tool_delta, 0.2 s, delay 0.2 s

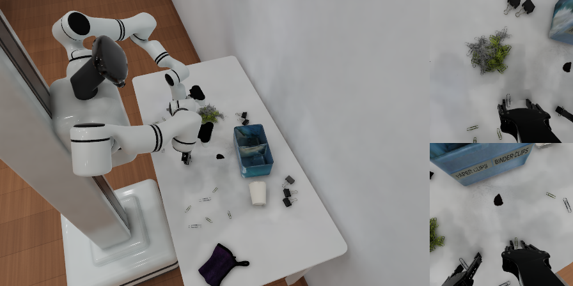R -117 1072 675, 0 100 0, -16 0 -99, 27. L -139 1073 823, 2 100 -5, 37 -5 -93, 62. Camera 1088, 0 82 58, 100 0 0

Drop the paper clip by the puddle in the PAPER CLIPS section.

R500501506500500500501 L500500500
